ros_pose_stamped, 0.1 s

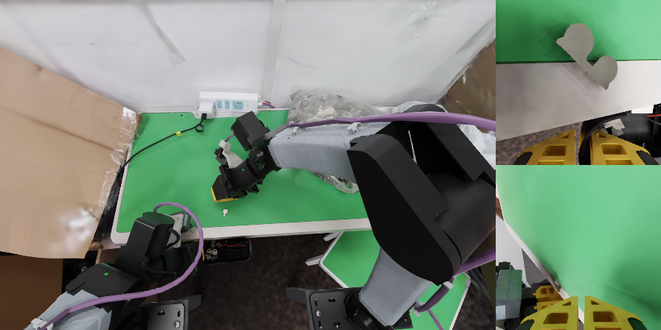R 257 62 33, -23 69 -68, 18 -66 -73, 0. L 137 119 -20, 26 -42 -87, 0 -90 43, 5. Camera 69 13 561, 46 -5 -89, -6 -100 3
right_pose: {position: {x: 0.2571, y: 0.0617, z: 0.0328}, orientation: {x: -0.909, y: -0.130, z: 0.073, w: 0.390}}
right_gripper: {position: 0.0000}
left_pose: {position: {x: 0.1371, y: 0.1189, z: -0.0204}, orientation: {x: 0.967, y: 0.030, z: 0.126, w: 0.220}}
left_gripper: {position: 0.0055}

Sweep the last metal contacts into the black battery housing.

right_pose: {position: {x: 0.2555, y: 0.0627, z: 0.0151}, orientation: {x: -0.907, y: -0.134, z: 0.060, w: 0.395}}
left_pose: {position: {x: 0.1340, y: 0.1020, z: -0.0213}, orientation: {x: 0.967, y: 0.038, z: 0.119, w: 0.220}}
left_gripper: {position: 0.0000}
